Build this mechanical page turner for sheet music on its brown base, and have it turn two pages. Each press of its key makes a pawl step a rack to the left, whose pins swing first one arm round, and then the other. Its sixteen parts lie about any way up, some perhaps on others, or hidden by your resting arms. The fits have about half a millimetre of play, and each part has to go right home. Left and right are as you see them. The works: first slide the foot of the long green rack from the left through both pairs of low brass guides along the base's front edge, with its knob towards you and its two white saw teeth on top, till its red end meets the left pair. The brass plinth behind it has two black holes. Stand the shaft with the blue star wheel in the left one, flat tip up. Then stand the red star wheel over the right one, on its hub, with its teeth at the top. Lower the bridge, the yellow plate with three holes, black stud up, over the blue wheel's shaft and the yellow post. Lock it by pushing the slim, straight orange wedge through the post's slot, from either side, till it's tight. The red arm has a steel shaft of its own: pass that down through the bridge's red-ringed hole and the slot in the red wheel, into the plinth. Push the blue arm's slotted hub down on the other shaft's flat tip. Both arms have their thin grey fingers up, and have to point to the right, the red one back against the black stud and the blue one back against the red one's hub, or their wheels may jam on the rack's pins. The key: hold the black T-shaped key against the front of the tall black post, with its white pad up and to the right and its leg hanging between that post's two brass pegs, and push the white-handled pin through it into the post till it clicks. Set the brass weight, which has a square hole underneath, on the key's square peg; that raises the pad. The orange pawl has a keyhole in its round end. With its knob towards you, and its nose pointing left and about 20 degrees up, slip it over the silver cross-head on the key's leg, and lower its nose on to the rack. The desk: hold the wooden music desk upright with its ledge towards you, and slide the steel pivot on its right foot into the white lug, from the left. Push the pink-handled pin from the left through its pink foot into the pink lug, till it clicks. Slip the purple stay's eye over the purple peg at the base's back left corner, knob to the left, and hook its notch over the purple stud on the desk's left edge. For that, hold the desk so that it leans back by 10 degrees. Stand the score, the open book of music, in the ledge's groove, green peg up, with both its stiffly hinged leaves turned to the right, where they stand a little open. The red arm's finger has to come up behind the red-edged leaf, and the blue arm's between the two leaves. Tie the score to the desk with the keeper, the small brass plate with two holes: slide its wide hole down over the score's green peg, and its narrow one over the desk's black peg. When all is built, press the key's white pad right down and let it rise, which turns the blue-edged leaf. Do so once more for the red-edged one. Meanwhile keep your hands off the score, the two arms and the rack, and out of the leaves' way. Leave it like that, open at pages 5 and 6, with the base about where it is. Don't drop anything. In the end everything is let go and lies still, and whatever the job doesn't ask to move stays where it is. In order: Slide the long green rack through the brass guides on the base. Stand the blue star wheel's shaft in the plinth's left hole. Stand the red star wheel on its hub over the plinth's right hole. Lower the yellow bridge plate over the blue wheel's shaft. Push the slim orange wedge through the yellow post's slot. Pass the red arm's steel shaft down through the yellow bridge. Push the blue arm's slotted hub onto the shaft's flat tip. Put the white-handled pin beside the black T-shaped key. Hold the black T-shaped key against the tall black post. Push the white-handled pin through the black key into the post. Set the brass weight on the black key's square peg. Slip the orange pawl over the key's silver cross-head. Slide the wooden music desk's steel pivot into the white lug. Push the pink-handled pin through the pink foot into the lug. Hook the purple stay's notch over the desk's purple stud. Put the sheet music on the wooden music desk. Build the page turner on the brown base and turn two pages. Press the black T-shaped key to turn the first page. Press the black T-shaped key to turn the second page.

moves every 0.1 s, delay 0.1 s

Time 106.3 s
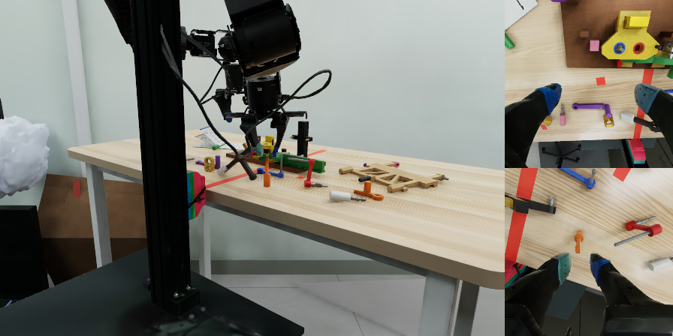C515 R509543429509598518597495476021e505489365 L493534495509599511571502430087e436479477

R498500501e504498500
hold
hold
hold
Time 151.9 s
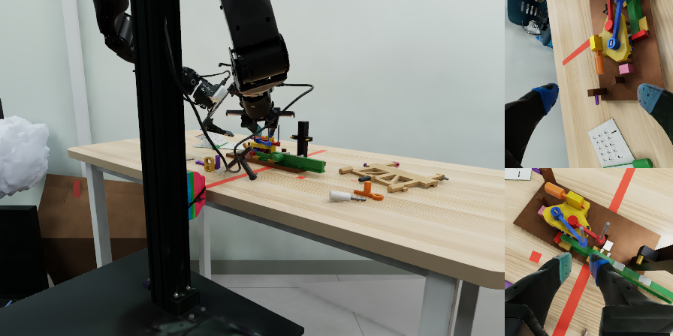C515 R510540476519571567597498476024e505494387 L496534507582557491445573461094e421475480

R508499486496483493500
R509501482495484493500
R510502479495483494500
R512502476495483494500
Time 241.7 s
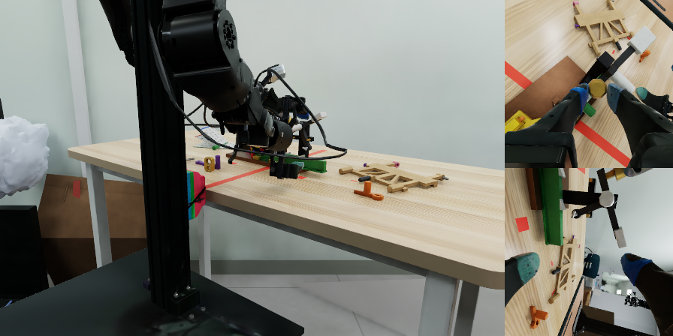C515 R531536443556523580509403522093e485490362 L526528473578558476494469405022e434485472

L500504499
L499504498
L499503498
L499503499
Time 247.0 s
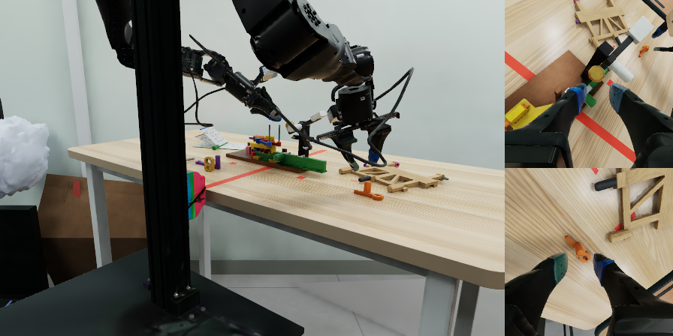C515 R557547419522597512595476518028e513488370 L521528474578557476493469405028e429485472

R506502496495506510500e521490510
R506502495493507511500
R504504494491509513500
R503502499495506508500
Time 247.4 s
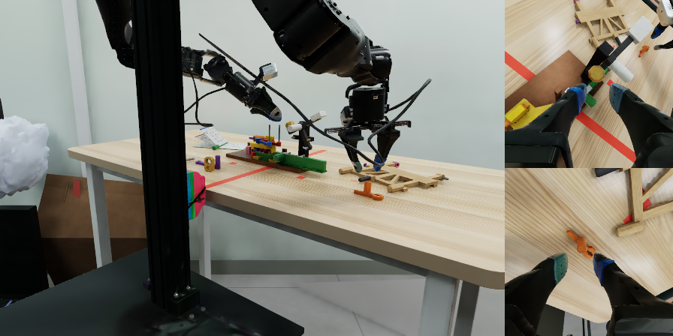C515 R558548418503600501600497507028e521485376 L521528474578557476493469405028e429485472

R502500499
hold
hold
hold
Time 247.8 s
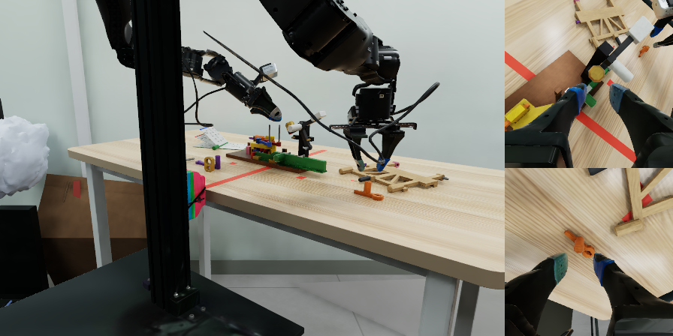C515 R559548418502600500600498506028e524483379 L521528474578557476493469405028e429485472

hold
R499507499
R498512498500499501500
R498513497e507494501
R499507499e508493500
R503504499
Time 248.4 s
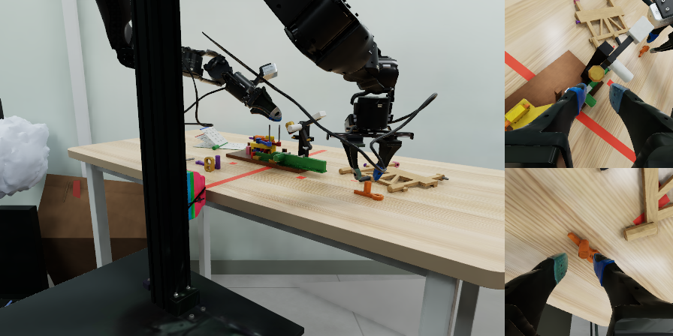C515 R558552416500600499600500507028e525483379 L521528474578557476493469405028e429485472

R502506502
R500508501
R499508502e507495504
R498508503e508493504
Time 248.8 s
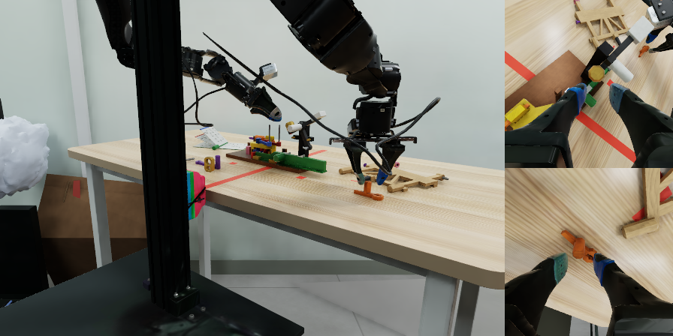C515 R558554416500600499600500507028e526482379 L521528474578557476493469405028e429485472

R502504500
R504501499499500499472
R502500502500500500472
R500500503500500500487
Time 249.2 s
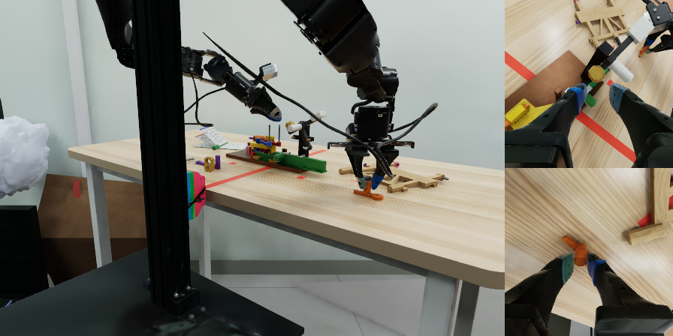C515 R559556416500600498600500507012e527480380 L521528474578557476493469405028e429485472

R500500502500500500489
R499500502501500500489
R499500502501500500489
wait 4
R491494504500494500490
R482487506501488500490
R483490505501490501490
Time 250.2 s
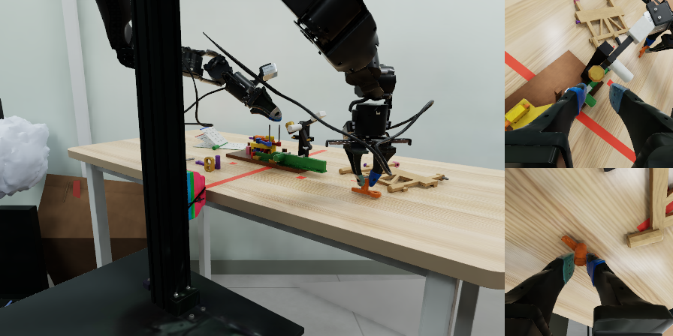C515 R555553419500600500599500515012e527480379 L521528474578557476493469405028e429485472

R491497500499494500490
R493500500499495500490e507491497
R492501500500495500490e509490497
R496500499500495499490
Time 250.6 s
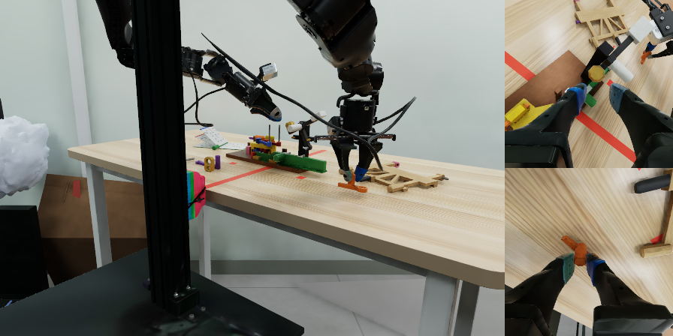C515 R551553419499600499597501523012e528479376 L521528474578557476493469405028e429485472

R498499500500497499490
hold
R502499498
R502500498
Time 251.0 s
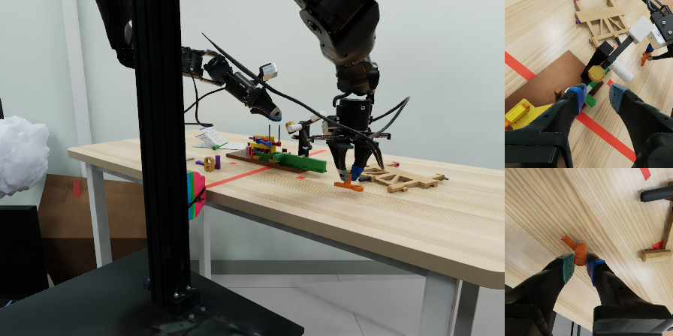C515 R550553420499600500597501525012e529478376 L521528474578557476493469405028e429485472

R502500497
R502500498
R501500499
hold
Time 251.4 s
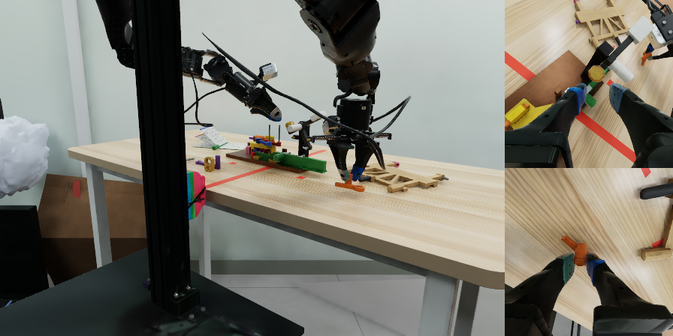C515 R550553420500600500597500525012e529477376 L521528474578557476493469405028e429485472

hold
R500503499
R499506499
R499506499
R498506500
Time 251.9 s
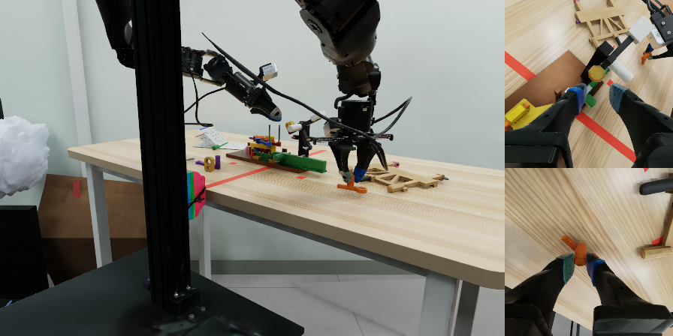C515 R551554419501600499597499525012e529477376 L521528474578557476493469405028e429485472

R497507502e504496504
R497505502e506494504
hold
hold
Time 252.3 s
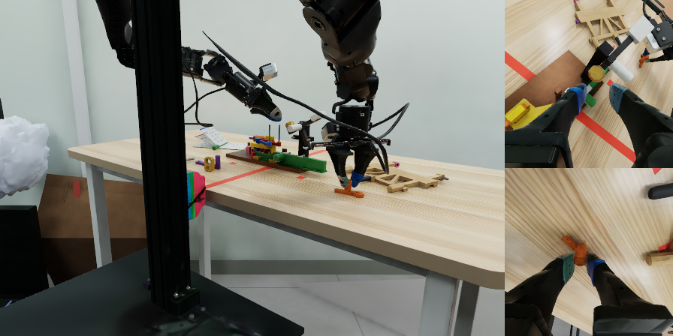C515 R550556419500600499597500526012e530477377 L521528474578557476493469405028e429485472

hold
hold
R500500500500500500514
R500500500500500500510
R500500500500500500507
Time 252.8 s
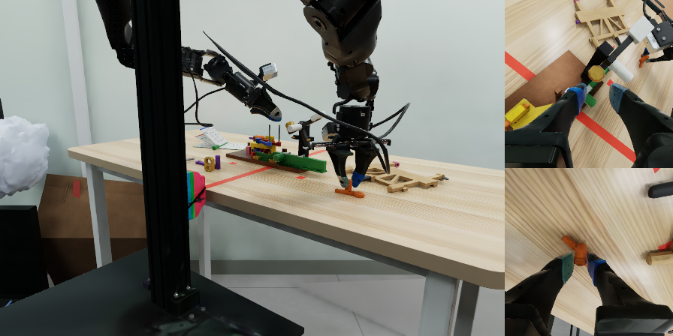C515 R550556419500600499597500526018e530476377 L521528474578557476493469405028e429485472

hold
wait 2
R501495498
R501489495
R502484492
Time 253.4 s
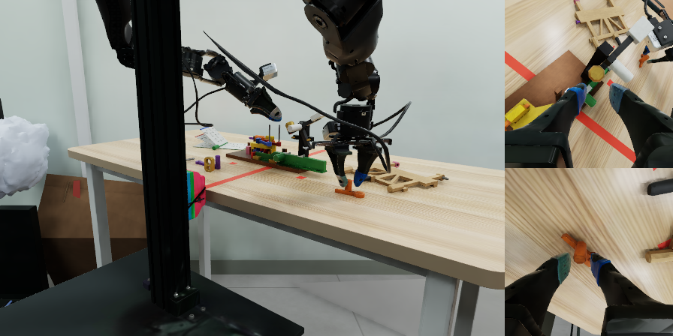C515 R550555418500600499597500525022e531476376 L521528474578557476493469405028e429485472

R502481492
R500487495497507501506
R499493500493514501506e504499509
R498497506492517501500e504503518
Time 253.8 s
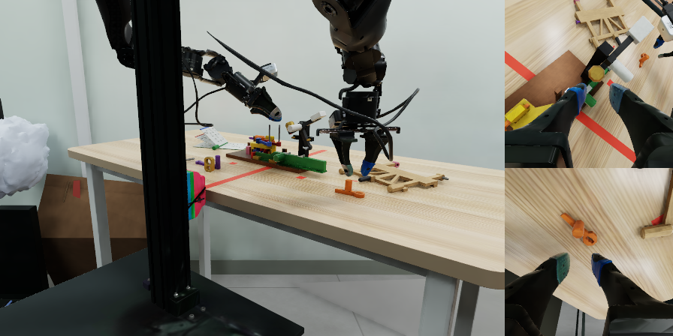C515 R551549415500600495598501518025e532473373 L521528474578557476493469405028e429485472

R499497509491516501500
R499498509491516502500
R499498510492517502500
R500498510492517502500
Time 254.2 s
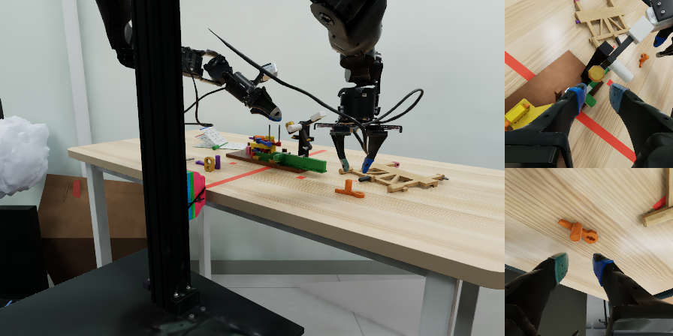C515 R551548417496598482600503493027e533474381 L521528474578557476493469405028e429485472

R500498510492517501500
R499499508495511501500
R498500507495511502500
R498500506493515502500e501496524
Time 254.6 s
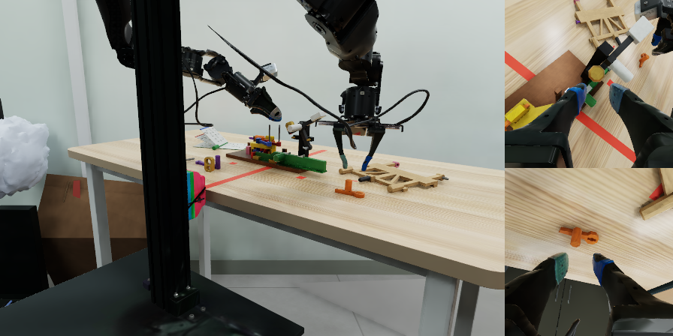C515 R552547419490596474596502473027e532476390 L521528474578557476493469405028e429485472

R497501508492517502500e500495529
R500501503490517500500
R498501501494510501500
R498501501498503501500
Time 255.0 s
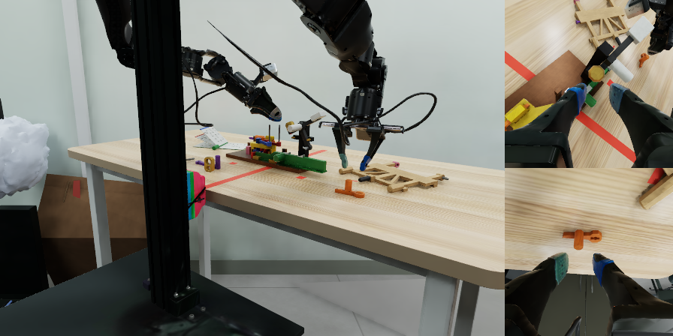C515 R551547422482593467587500451027e532474399 L521528474578557476493469405028e429485472

hold
R498500502
R498500502
R498500502
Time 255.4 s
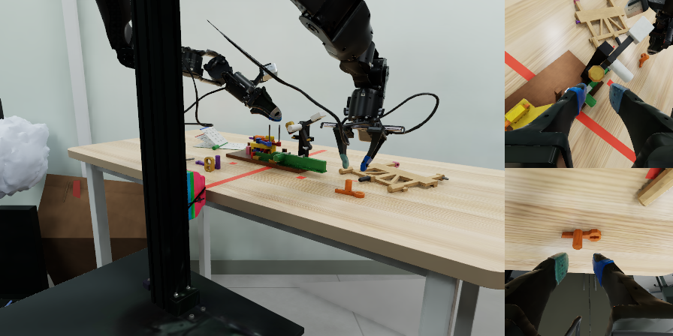C515 R552547421481592466586499449027e531474401 L521528474578557476493469405028e429485472

R498500502
R498500501
hold
hold
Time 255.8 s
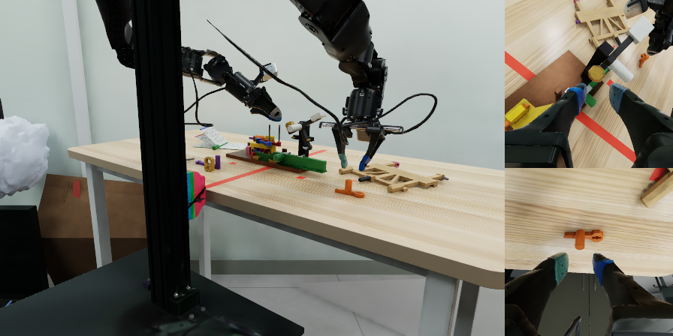C515 R551547422481592466587500450027e531474401 L521528474578557476493469405028e429485472

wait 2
R500500501497498496500
R499499503494496492500
R498500504494494490500
R497502504494494490500
R497503500496496495500
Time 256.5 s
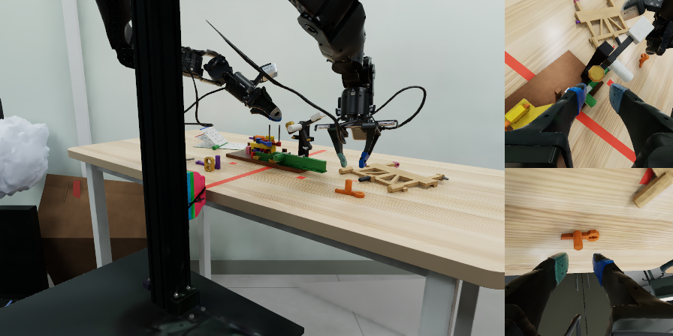C515 R552547423493591459588486455027e531475402 L521528474578557476493469405028e429485472

R497502501
hold
hold
R498506497
R497511494
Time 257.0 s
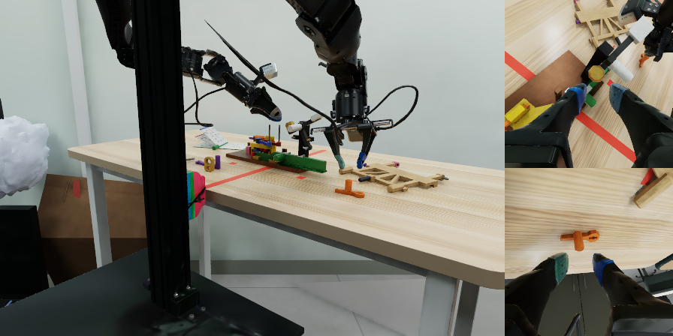C515 R551548423497590457589483457027e530475402 L521528474578557476493469405028e429485472

R497512493499500500500
R498508495
R499506497
R500507497
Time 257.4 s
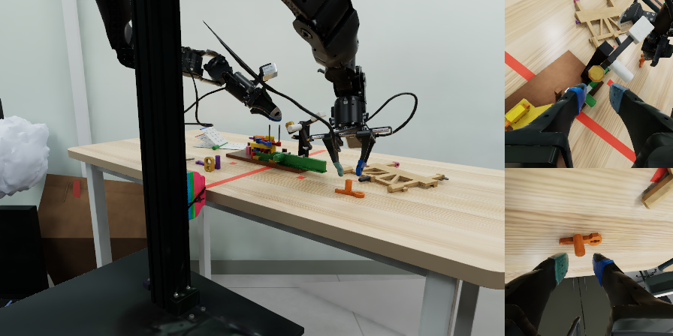C515 R550551421497590457589482457027e529477402 L521528474578557476493469405028e429485472

R499508496
R499508496
R499507496
R499505497
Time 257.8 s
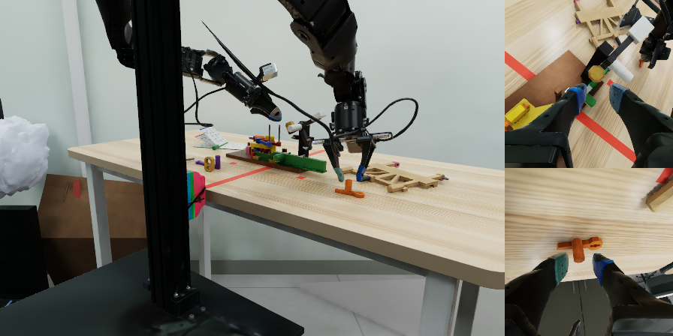C515 R550554420497590457589482457027e528477403 L521528474578557476493469405028e429485472

R499503498500500500473
R500502500500499500473
R500501500500500500487
R500501500500500500487
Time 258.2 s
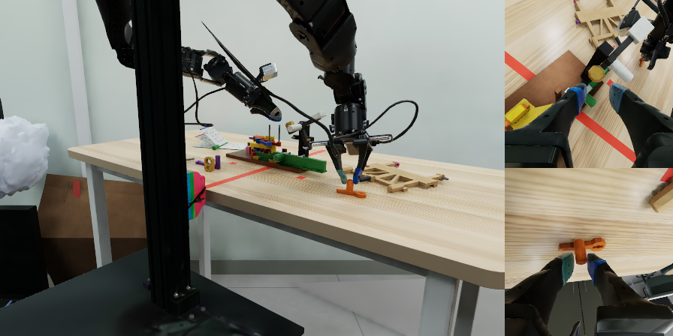C515 R550554419497590456589483457014e528478403 L521528474578557476493469405028e429485472

R500501500500500500487
hold
hold
hold
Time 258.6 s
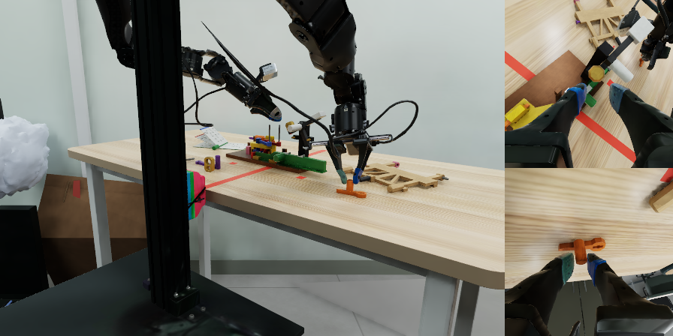C515 R550554419496590456589482457014e528478402 L521528474578557476493469405028e429485472

hold
R498498503508501497490 L497501502505503495500
R496495505515503494490 L494502505511506490500
R492491506519504494490 L489507509513508489540
R490488510519504494490 L487510510512509489540
R487486513519503494490 L484513514512507489540
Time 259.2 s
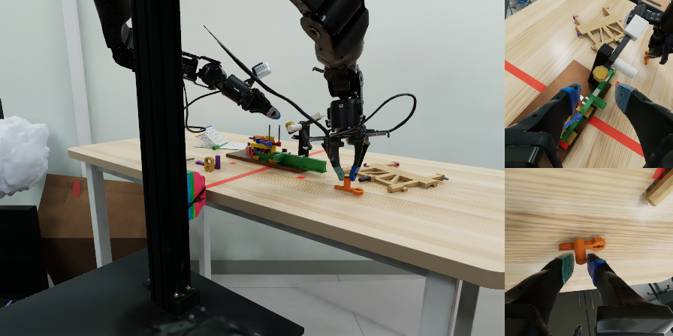C515 R548552422504597478585485449014e531477387 L519527477585547477479489403060e426484473

R486484513519503494490 L482515516512507489534
R484483514519504494490 L481516516512508490522e502493508
R484484515518504494490 L482516518512507490508e508493508
R483485517518504494490 L484513521513507490500
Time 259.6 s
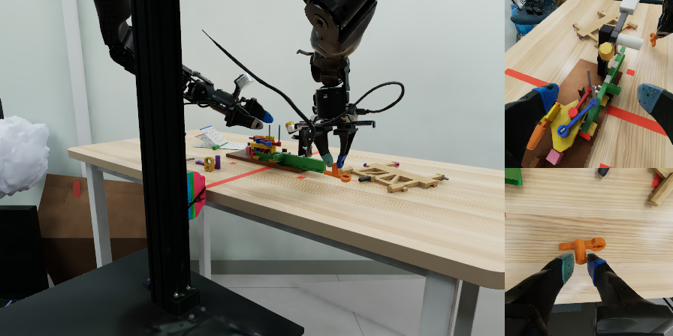C515 R542546428513599504580492441014e530476375 L511533482590535473468510406094e427483474

R483485518518504494490 L486512519513507490500
R483487518518504494490 L493508511508504494500
R483488519518504494490 L498504506
R483491519518504494490
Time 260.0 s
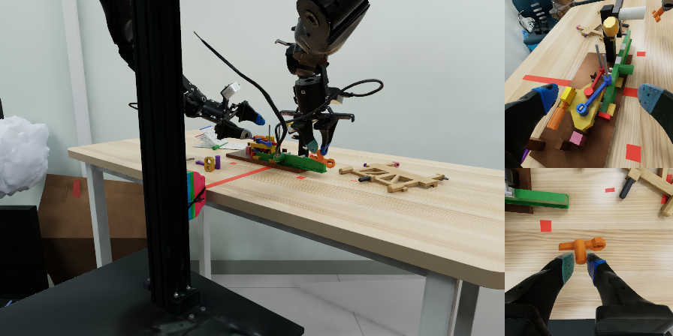C515 R536542435522594526577499436014e526478369 L507536487591530472464523409094e431482475

R483493521518504494490e471520491 L502498499
R483497521518505494490e465524493 L502498499
R484499520518506495490
R487501519517504495490
